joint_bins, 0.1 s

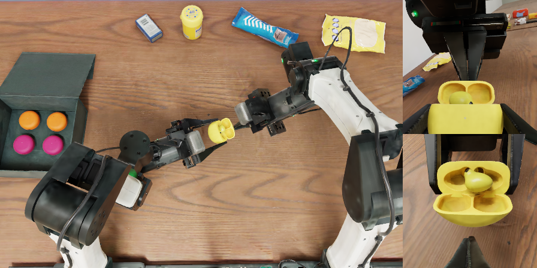R joints 10 112 80 -61 -52 -109, 320 -57 123, -18 77 -61, 91 36 19, 0. L joints -23 110 24 85 46 15, 298 -8 143, 36 -93 -1, -91 -34 -24, 49. Camera 31 31 906, 33 -1 -94, -1 -100 1

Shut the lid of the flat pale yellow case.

128 128 128 128 128 128 0 128 128 128 128 128 128 107
